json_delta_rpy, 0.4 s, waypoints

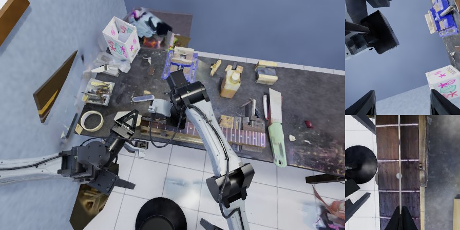R 300 92 128, -10 29 -95, 97 24 -3, 2. L 235 201 213, 100 -6 -7, -5 33 -94, 52. Camera 60 -26 804, 36 17 -92, 42 -91 0

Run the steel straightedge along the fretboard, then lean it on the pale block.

{"right": {"position": {"x": -1.0, "y": -0.2, "z": 5.6}, "rotation": {"roll": 0.2, "pitch": -1.2, "yaw": 0.5}, "grip": 0.00}}
